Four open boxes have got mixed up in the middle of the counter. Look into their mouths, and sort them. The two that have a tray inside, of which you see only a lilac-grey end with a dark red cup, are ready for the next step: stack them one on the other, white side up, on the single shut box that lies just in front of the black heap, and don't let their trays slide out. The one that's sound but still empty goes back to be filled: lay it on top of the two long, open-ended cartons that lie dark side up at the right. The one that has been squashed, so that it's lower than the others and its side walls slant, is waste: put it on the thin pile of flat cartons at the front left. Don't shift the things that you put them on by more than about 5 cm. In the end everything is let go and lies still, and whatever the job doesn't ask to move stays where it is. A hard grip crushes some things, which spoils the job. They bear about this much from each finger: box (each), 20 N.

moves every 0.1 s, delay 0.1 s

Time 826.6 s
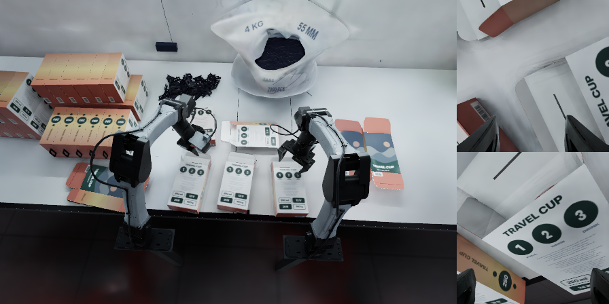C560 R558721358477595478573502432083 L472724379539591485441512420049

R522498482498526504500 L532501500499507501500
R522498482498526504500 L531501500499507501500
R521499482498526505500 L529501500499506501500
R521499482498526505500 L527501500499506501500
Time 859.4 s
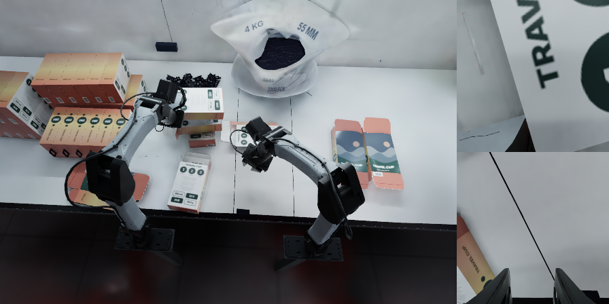C560 R515721360469595508584531456032 L445702400500588547598510481001

R466500510500499500500 L486527504496494504500
R462499512501499501500 L487532502495494504500
R454501512500498501500 L487537501495495503500
R467503508 L487537498493495504500
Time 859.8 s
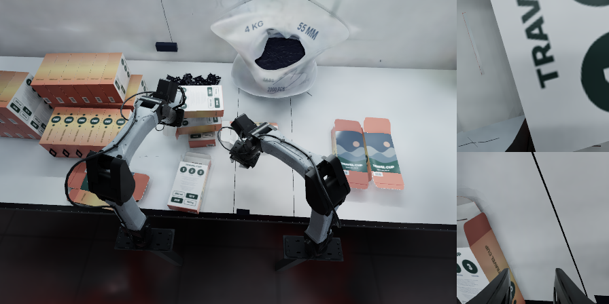C560 R503721363467594507585533458032 L445702402500587549598510482001

R468503508499499499500 L487536497492495502500
R466502509499498500500 L489534497492495500500
R461502511 L490536497491495499500
R467504507 L491536497491495499500
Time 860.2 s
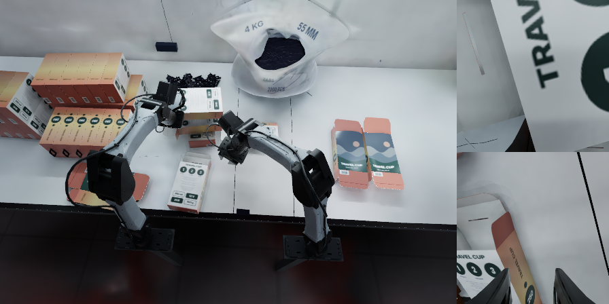C560 R493721367467594506585533459032 L444705401501588548598509483001

R472504506499498500500 L492535497491496499500
R476503505 L492534496491496499500
R478503505 L492532496492496499500
R481503502 L492532496492496500500
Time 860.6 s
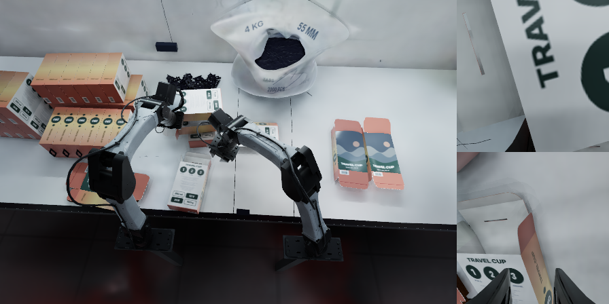C560 R486722370466594505586533460032 L444708401504589545598505483001

R483504501 L491531496492496500500
R484504501499498499500 L491531497492496500500
R486504501 L491531497492496501500
R489504501 L491533496492496501500
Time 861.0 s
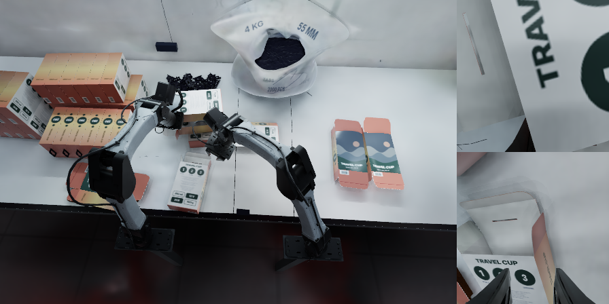C560 R482722371466594505586533460032 L445709401506590543599502483001

R491504499 L492534496492496500500
R493504499 L491533496493496501500
R493504498 L491531496493496501500
R493504498 L490529496493496502500
